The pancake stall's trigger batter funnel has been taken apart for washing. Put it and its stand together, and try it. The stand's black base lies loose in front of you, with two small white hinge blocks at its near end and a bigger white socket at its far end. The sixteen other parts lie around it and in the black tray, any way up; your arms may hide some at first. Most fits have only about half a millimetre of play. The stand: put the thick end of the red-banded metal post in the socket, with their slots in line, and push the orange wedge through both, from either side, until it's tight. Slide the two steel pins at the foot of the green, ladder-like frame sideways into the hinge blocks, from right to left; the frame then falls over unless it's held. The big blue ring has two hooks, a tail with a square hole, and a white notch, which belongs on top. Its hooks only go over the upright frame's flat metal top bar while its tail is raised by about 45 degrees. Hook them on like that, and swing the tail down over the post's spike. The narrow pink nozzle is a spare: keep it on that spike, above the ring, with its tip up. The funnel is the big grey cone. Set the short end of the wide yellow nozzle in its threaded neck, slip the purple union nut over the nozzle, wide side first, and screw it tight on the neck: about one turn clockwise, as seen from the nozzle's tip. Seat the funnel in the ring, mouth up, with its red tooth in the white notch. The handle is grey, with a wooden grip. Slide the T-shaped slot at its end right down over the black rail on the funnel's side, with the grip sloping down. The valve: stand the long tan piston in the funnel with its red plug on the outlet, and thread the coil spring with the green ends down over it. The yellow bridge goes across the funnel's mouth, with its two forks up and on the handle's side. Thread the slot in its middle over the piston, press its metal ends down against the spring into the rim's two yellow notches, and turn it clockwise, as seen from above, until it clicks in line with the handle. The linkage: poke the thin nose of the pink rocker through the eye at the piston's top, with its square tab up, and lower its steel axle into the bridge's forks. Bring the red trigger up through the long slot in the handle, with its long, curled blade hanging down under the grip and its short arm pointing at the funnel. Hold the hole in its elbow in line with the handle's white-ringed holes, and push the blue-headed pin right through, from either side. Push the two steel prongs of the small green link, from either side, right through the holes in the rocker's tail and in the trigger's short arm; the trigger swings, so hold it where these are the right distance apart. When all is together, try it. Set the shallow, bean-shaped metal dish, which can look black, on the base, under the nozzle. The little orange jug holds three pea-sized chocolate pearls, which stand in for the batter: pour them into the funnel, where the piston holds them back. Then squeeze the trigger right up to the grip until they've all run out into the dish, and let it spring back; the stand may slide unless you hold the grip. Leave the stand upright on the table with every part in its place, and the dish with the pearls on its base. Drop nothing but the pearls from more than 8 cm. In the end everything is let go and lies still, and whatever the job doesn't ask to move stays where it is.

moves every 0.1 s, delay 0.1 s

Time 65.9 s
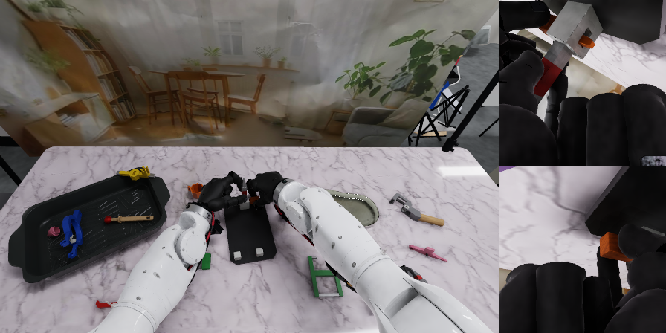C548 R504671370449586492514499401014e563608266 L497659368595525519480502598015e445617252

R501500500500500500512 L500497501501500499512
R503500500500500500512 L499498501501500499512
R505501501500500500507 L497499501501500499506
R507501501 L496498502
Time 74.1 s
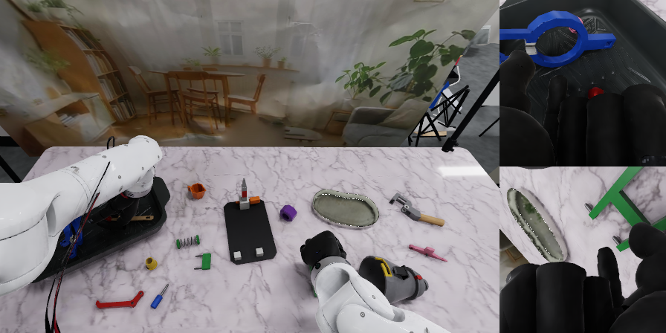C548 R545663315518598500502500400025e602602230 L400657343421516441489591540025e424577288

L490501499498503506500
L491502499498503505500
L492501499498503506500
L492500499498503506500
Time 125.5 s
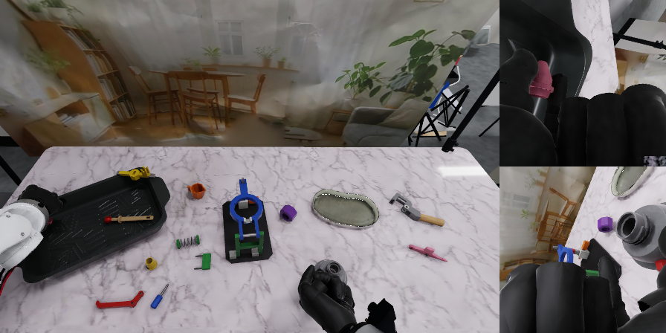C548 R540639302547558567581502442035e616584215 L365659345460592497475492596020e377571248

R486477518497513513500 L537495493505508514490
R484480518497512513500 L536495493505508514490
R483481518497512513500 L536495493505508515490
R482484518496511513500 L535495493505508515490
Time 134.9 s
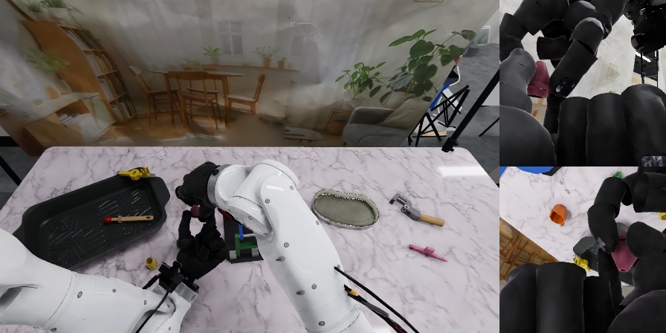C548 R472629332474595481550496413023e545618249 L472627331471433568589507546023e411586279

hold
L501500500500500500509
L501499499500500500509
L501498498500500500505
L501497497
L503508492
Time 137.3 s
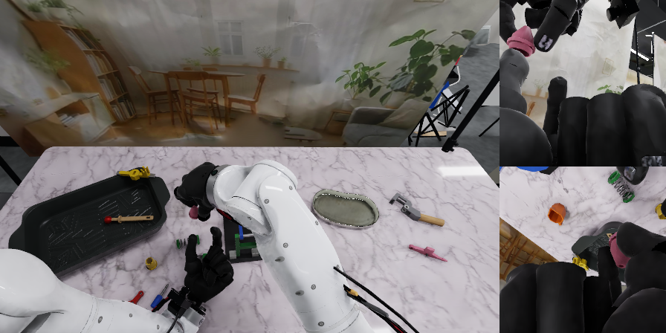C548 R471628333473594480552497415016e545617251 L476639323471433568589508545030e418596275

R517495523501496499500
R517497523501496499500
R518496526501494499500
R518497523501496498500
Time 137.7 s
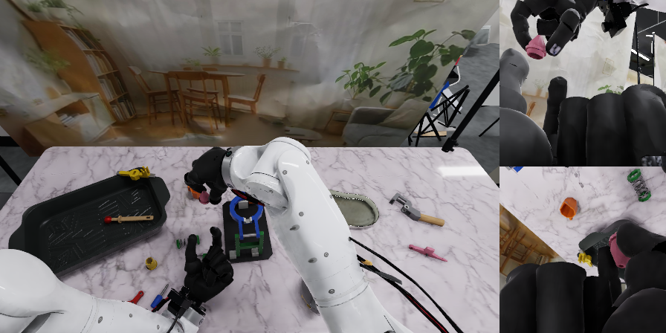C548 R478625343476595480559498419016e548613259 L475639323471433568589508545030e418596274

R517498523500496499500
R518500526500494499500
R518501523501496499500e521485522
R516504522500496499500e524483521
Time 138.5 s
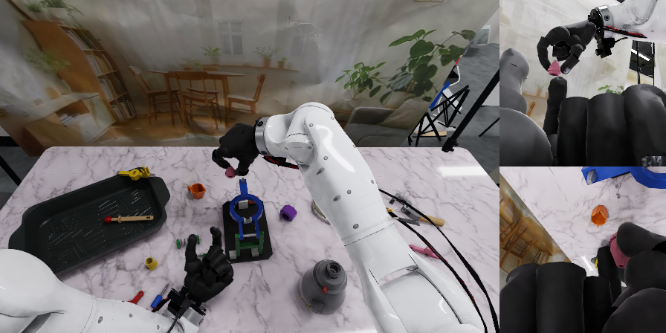C548 R490626360479596480569500428016e559602274 L475639323471433568589508545030e418596274

R514520515500497499500e519481515
R511514509
R506512505499498498500
R505512506
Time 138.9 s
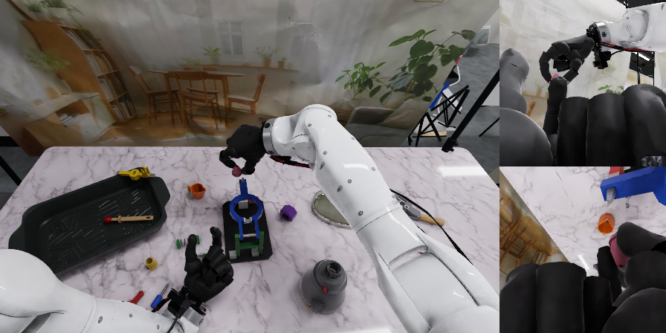C548 R493631365481596480572500430016e563597278 L475639323471433568589508545030e418596274

R506512507500498499500e507488508
R504510504e508488508
R507510505
R505509504
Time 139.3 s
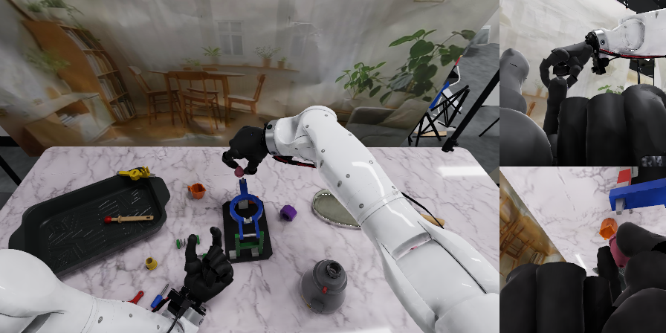C548 R495635368481596480573500432016e564593281 L475639323471433568589508545030e418596274

R504508503499499499500
R503508503e503490506
R502507503e504490506
R505506502
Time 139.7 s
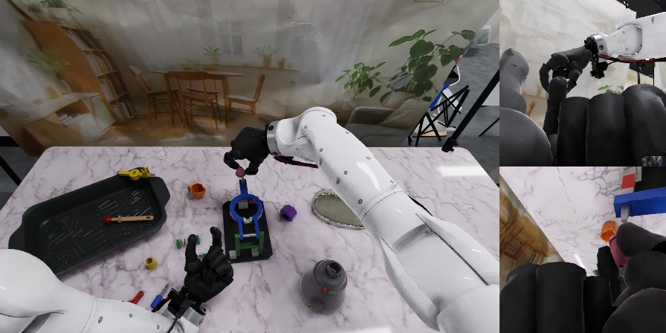C548 R496637369482596480574500432016e565591282 L475639323471433568589508545030e418596274

R503504500
R501502499
R502502500
R502502500
R502502499
R502502499
R501502500
R501502499
R501502499
hold
R501502499
R501502499
R501502499
R501502499
hold
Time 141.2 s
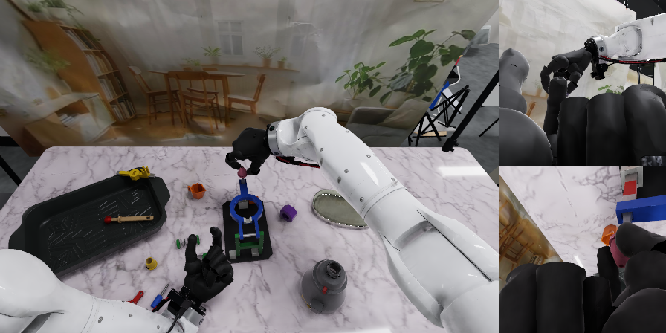C548 R496637369482596479574499432016e565590283 L475639323471433568589508545031e418596274

hold
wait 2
R500503500500500499500
R499506500501500498500
R499506500
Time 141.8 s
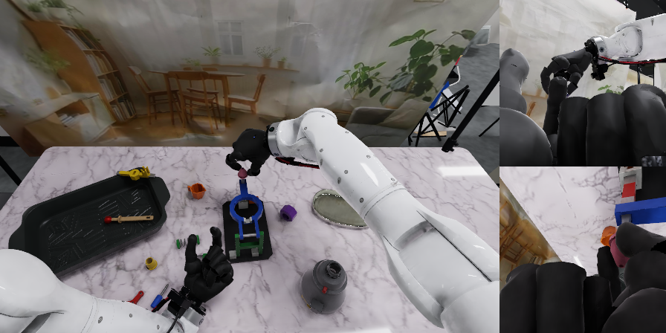C548 R497639369484597480573498432016e565590283 L475639323471433568589508545031e418596274

R498506500
R498506500e501495503
R499505500e503494503
R502506501
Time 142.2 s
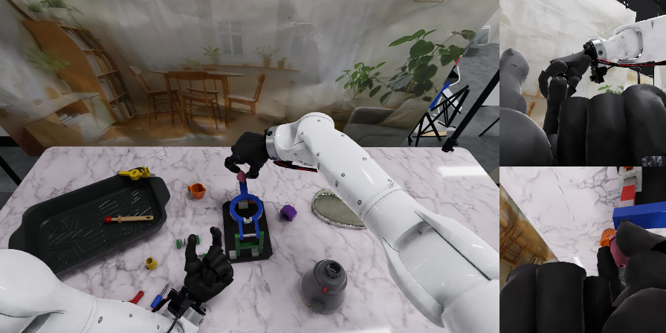C548 R496641369484597480574498432016e565590283 L475639323471433568589507545031e418596274

R502507501
R501506501
R499505501
R498506500
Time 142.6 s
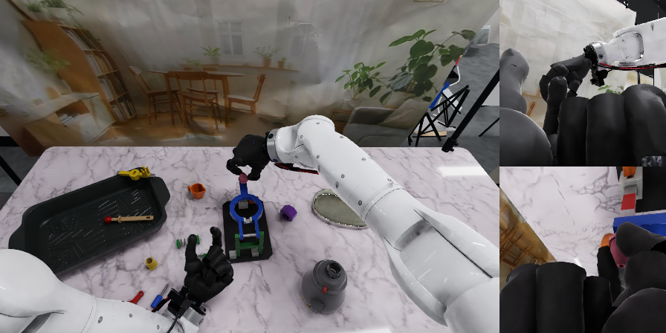C548 R497643369484597480573498432016e566589283 L475639323471433568589507545031e418596274

R498505500
R499503500e501495503
Re502495503
R502501501
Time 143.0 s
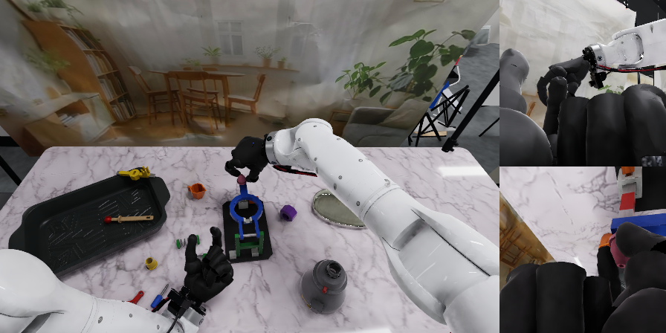C548 R496644369483597480574499432016e565588284 L475639323471433568589507545031e418596274

R502501501
R502501501
R502501501
R502501501
R502501501
hold
R501501500500500499510
R501501500500500499510
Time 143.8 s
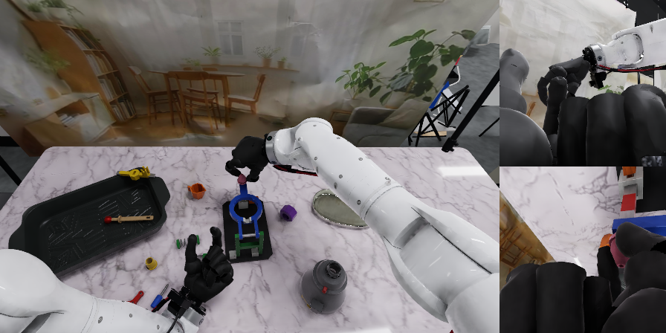C548 R496644369484597480574498432016e566588284 L475639323471433568589507545031e418596274

hold
hold
hold
hold
R501499501500500500519
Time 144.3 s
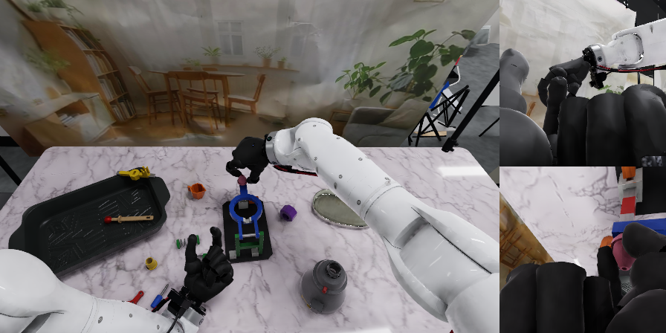C548 R496645369485597480574498432020e566588284 L475639323471433568589507545031e418596274

R502499503500500500519
R504499505500500500509
R504498506
R500486503
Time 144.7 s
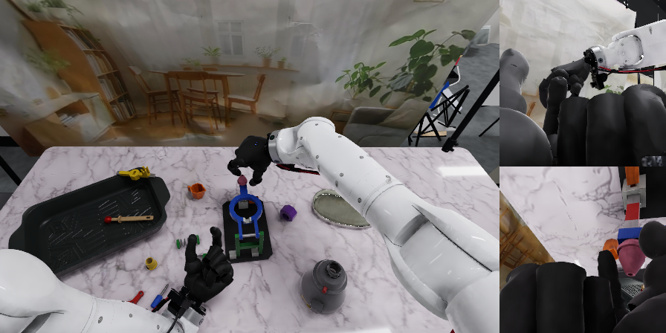C548 R499645371485597480573497432036e566587285 L475639323471433568589507545031e418596274

R497474501
R495465500
R496464500e512487504
R496477500e508489504
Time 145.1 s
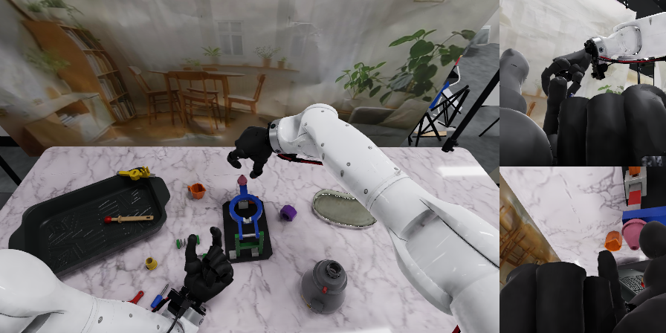C548 R498634371484596479573497432036e568585285 L475639323471433568589507545031e418596274

R499492501
R498500499
hold
R498500499
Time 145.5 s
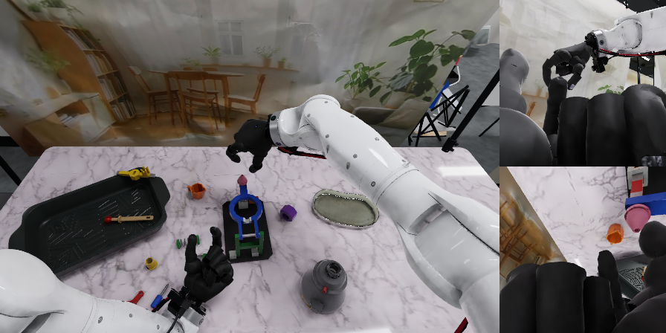C548 R498632371485597480573497432036e570583286 L475639323471433568589507545031e418596274

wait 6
R513503499502500498521 L498500499498500496500
R528508498504501495521 L496500499496499491500
R537511497504502493510 L495500499495499489500
R522507496502501496500 L497501499497499493500
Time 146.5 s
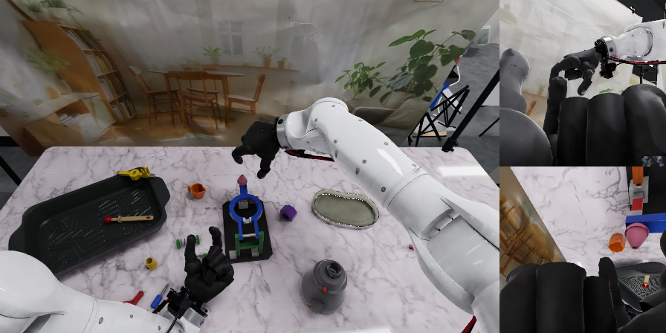C548 R507635371490598484572496431055e575584284 L474639323464439571589500546031e418597274

R520507496503500496500 L497501500497499493500
R528509496504501494500 L496500500496499490500
R536512496504502493500e526495489 L496500499496499488500
R521508497503500496500e517494494 L498500499497499493500
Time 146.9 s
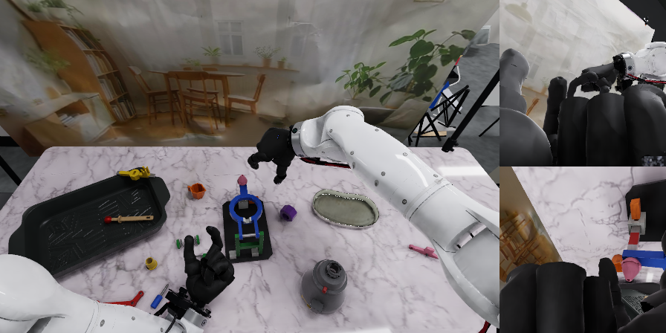C548 R518638369497599489571494429056e583584280 L473639323456448573588491547031e418598273

R520509496504500495500 L498501499497499493500
R525512495507500492500 L497500499496499490500
R533517492507501491500 L496500499495499488500e494504492
R529519489508500490500 L495500499494499487500e492505491
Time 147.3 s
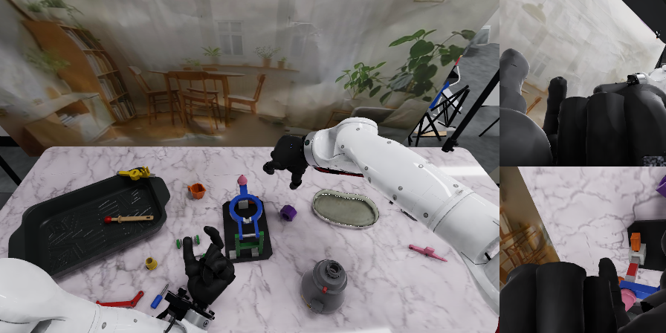C548 R528643368507600498570494428056e591584275 L472639323449458575586482549031e417599272

R528520488510499489500 L493501499494498486500
R518515489507498492500 L496500499496499489500
R512517487509497492500 L496500499495499488500
R510520486513496491500 L494501499493499484500
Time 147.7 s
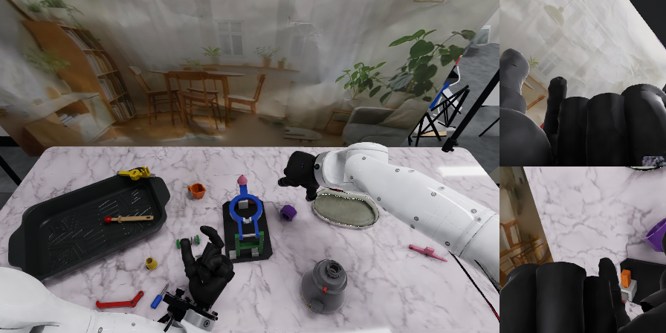C548 R537649365521597514570495429056e597585269 L470639323441474576580471552031e415600269

R499526478512494490500 L493500499493499482500e489505487
R487524477512493491500 L493500499493498483500e487506485
R474518480510493495500 L493501499493498485500
R470515482507495497500 L496500499495499487500
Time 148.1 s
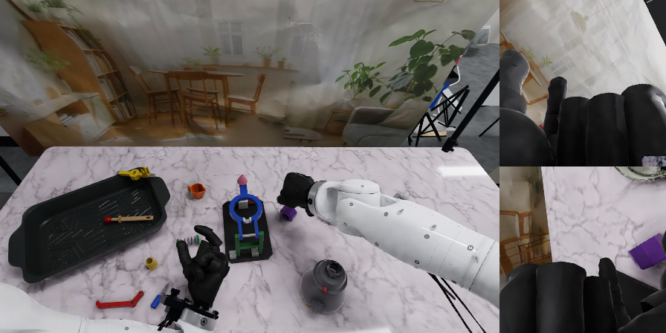C548 R534658358531589533575498434056e599588264 L467640322436496577570457557031e411601266

R465511486507495497500 L496500499495499488500
R477507491504497499500 L494500499494498486500e488504485
R492504496 L493499499493498483500e485505481
L492499498493498482500
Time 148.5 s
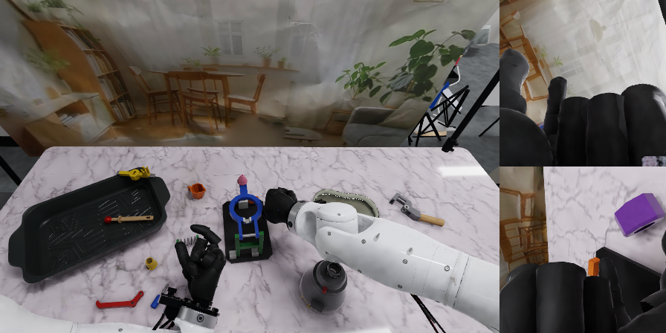C548 R525661354531586540578501438056e597591264 L465640322436516575560449562031e408601262

R502500501 L494498499493499482500
R502500501 L494498499493499483500e487502483
R502500501 L494497499493499483500e486503479
L492498498493498482500
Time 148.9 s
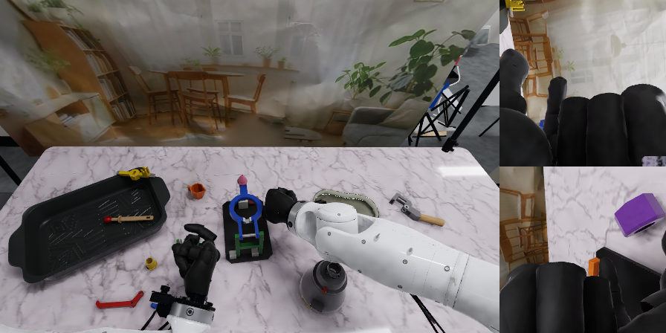C548 R525661354531586540578501438056e597591264 L462640322442539571545442568031e403601257

L494497499493498482500
L495497500493498482500e488499484
L495496500494499482500e487500481
L492498499494498482500
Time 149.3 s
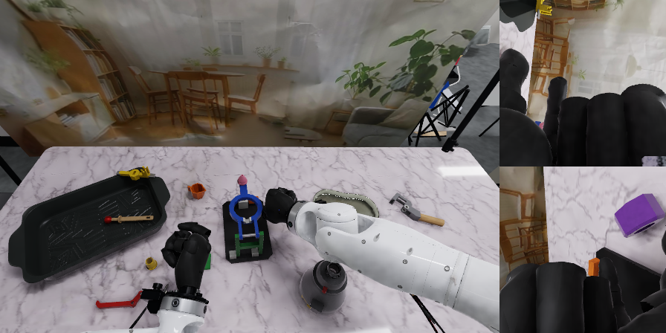C548 R525661354531586540578501437056e597591264 L460639322453560564527440576031e398600252

L493497499494498483500
L494496499494499483500
L494495500494499483500e486492487
L494494501494499483500e486492485
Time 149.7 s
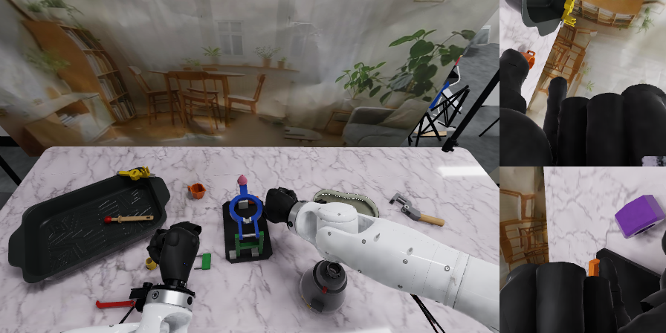C548 R525661354531586540578501437056e597591264 L457639321469576557511444582031e392597248

L493495499494499482500
L492495500494498482500
L491496501494497483500
L489495501495497484500e487489486
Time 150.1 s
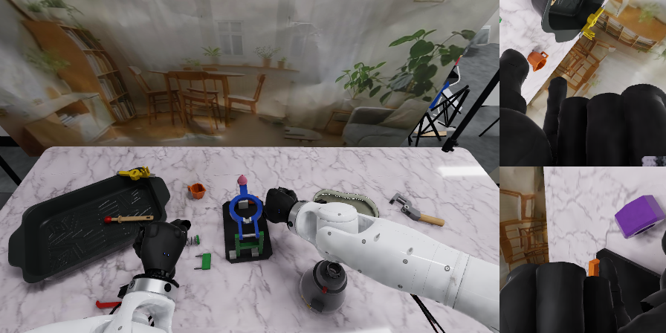C548 R525661354531586540578501437056e597591264 L453640321489588546493453588031e387592243

L487496501495496484500e487490481
L483499499494494484500
L482498500494494485500
L482503499494494485500
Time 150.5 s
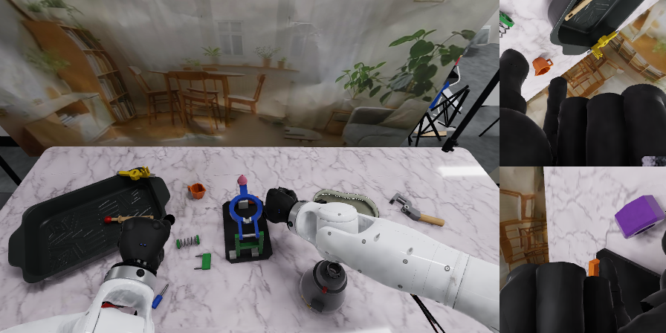C548 R525661354531586540578501437056e597591264 L448640320507593537477465591031e382588237

L482506500494493484500
L481514499493493484500
L480518500494494485500
L480523500494494487500e502506473
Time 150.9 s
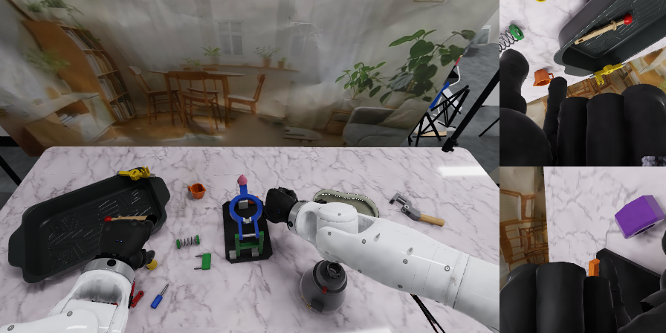C548 R525661354531586540578501437056e597591264 L441646319527592528462483591031e380586229

L482522500495494490500e505511474
L485520499496495491500
L491510500498497495500
L493508500499498496500
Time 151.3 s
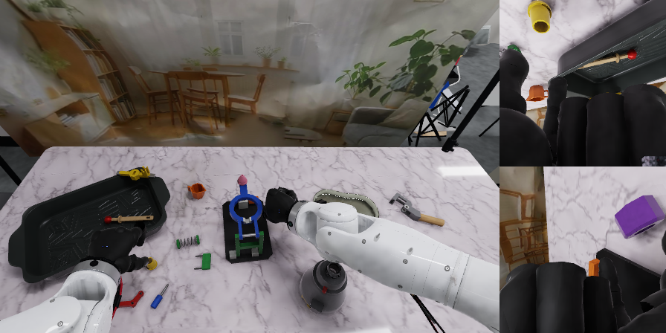C548 R525661354531586540578501437056e597591264 L436653319537590525455493589031e381588222

L494509500498498495500
L493511500498498496500e506508488
L495508501499498497500e507509488
L494508499498498497500
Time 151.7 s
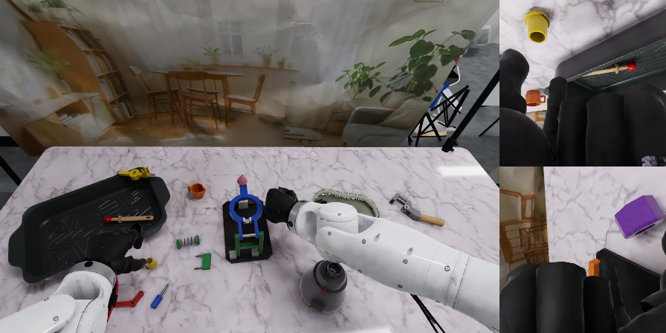C548 R525661354531586540578501437056e597591264 L434657319542588524453498588031e382590219

L495507500498499497500
L496506501499499497500
L496506500499499497500
L497504500
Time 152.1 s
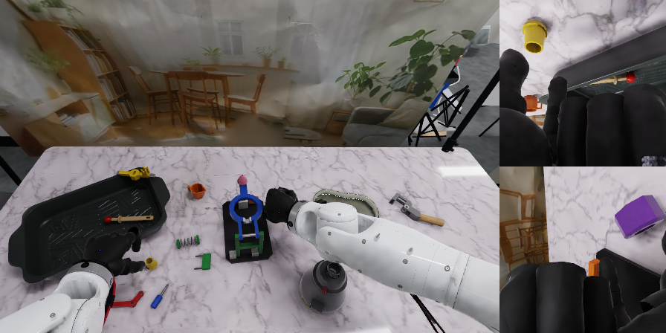C548 R525661354531586540578501437056e597591264 L433660319545586522452503587031e383591217

L498501500e504504495
Le503504495
hold
hold
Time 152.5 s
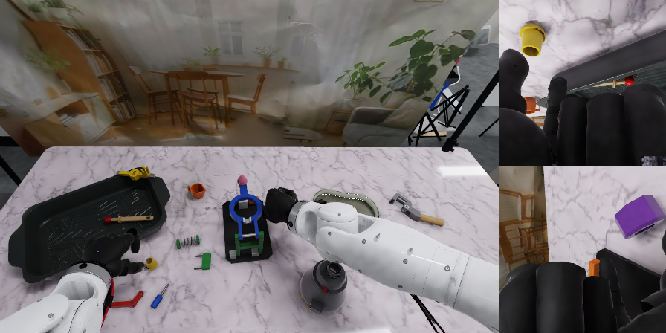C548 R525661354531586540578501437056e596591264 L432660319546586522451503587031e384593216

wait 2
R505507506500499499500 L502510502500500501500
R510514512 L504520503500500502500
R511515514 L505524502500500502500
R508513512 L504520502
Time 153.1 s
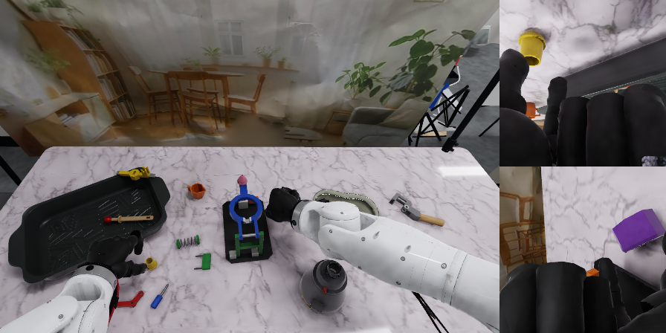C548 R529665358532586540578500437056e595592265 L433666320544587522451502587031e387596216

R504508507 L503511501
R503507505 L502509501
R502507505 L502509502
R502506505 L502510501e509509498
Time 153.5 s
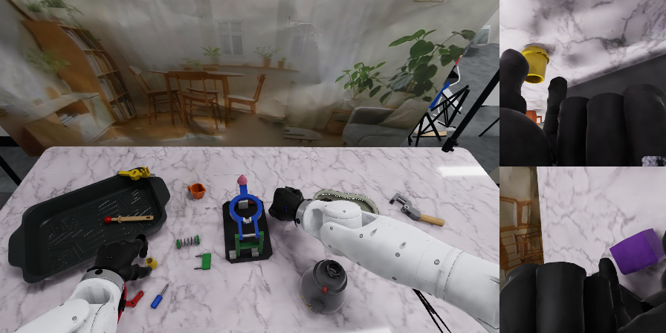C548 R532668360532586540578500437056e594592266 L434671320544587522451502587031e389599216

R500504504 L502507501e508508497
R499504504 L501507500
R497503500500498500490 L501503501500499501493
R495503497500499500490 L503500503500500501493
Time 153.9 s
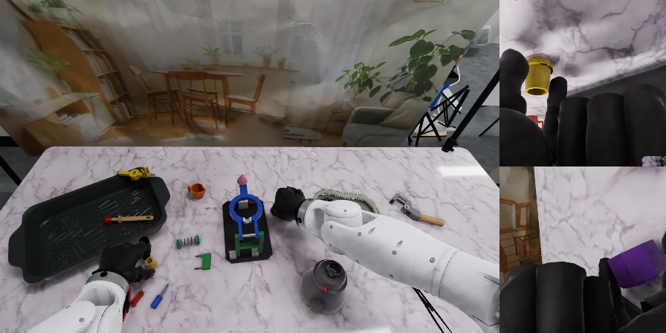C548 R533670362532586540578500438054e593593266 L435673320543587523451501587031e392601216

R493502495500499500475 L505498503500500500479
R492502494500499500481 L505498503500500500481
R493502496500499500492 L503499501500500500494
R495501497500499500492 L502499501500500500494
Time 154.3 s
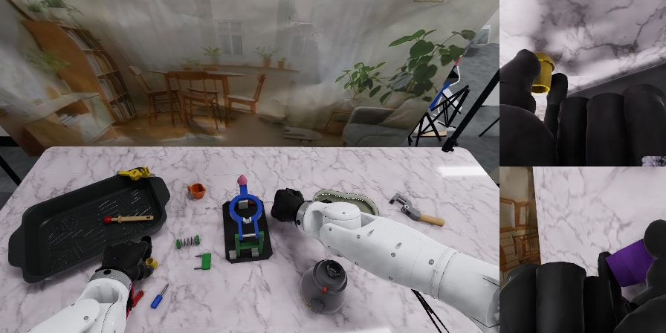C548 R532670361532586540578500437040e593593266 L436673321543588523451502587018e392602217

R496501497500499500492 L501500500500500500494
R496501498
R496501498
R497501498
R497501498
R497501498
R497501498
R497501498
R497501498
R498501499
R499501499
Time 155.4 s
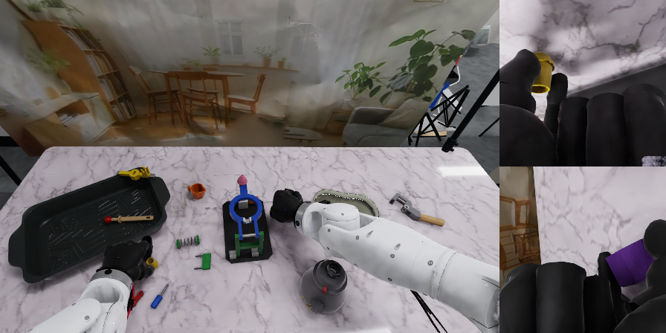C548 R531670360532586540578500438040e593593266 L436673321543588522451502587018e392602217

hold
hold
R500489499 L500487500
R500477499 L500475500
R504470503499502504490 L512470499500504500490
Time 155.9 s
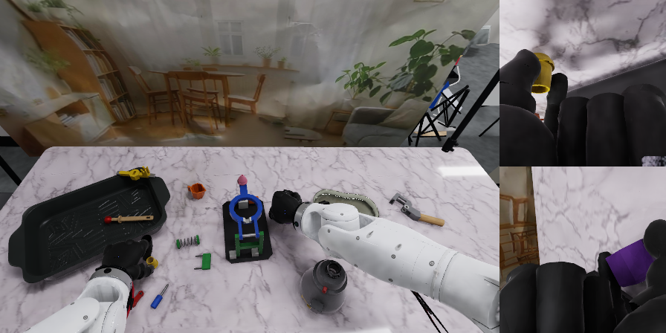C548 R530668359532586539579499439040e594592266 L437668321543588522451502587018e391601218

R508468506498504508490 L525471496499508501490
R512478506497505509490 L533478495499510501490
R513486506496505510490 L535485495499511501490e503504506
R513491505496506510490 L535490494498511501490e506507506
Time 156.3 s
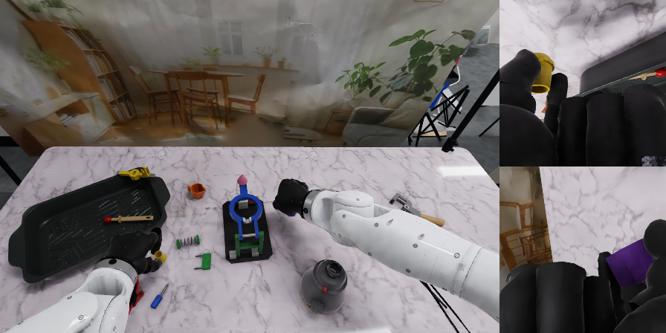C548 R533660360522592532575505434040e598589264 L448659319543589515463502593018e389599220

R512494505498505506490 L524493496499507500490
R511494504498504506490 L523492497499507500490
R512493504496505509490 L529492495498509501490
R517492505495506510490 L536489495499511501490
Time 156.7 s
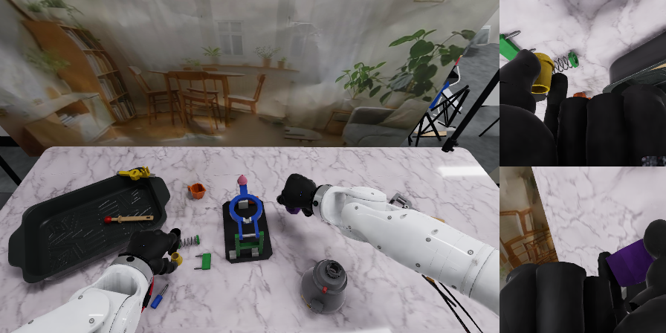C548 R536658360513596526570510429040e600589262 L459656317544589508474504596018e390601223

R513494504497505506490 L524493496499507501490
R512494503498505506490 L524493496499507500490
R511493500497505509490 L530492495499509500490
R515492500496506510490 L535490494499510500490
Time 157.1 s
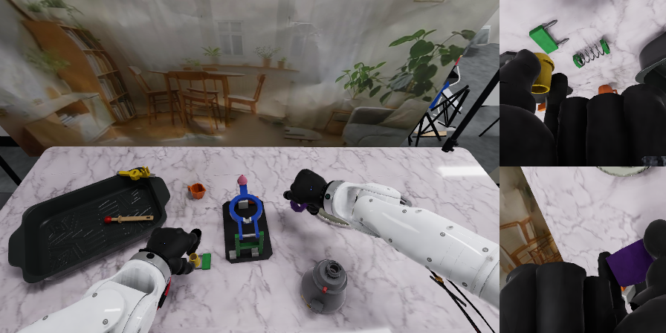C548 R540656360503598520564513424040e602588260 L471653315544590501485506599018e393603227

R512494501497504506490 L523493496499507500490
R511494501497504506490 L524493496499507499490
R512492499496505509490 L529493495498508498490
R516492498496506509490 L535491494499509497490
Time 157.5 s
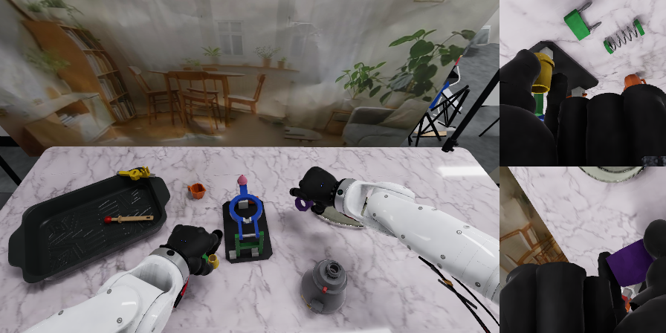C548 R543654358492599514558515420040e604588258 L483650313545589494497508600018e396605231

R512494499498504506490 L522494496499506498490
R509494497498504506490 L522495495499505497490
R510492495496505509490 L529494494499507495490
R514492495496506510490 L535493492498508494490
